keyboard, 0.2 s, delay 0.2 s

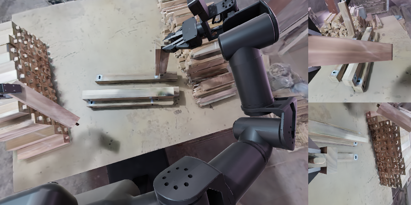R 53 434 336, -80 59 -2, -3 -1 100, 22. L -438 410 144, 72 62 31, -65 76 0, 45. Camera 725, 1 97 25, 100 -1 0

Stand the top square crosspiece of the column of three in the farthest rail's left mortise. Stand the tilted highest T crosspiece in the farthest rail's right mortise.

R> a1 f2 w1 x22 L> d7 r3 w9 i2 e2 x45
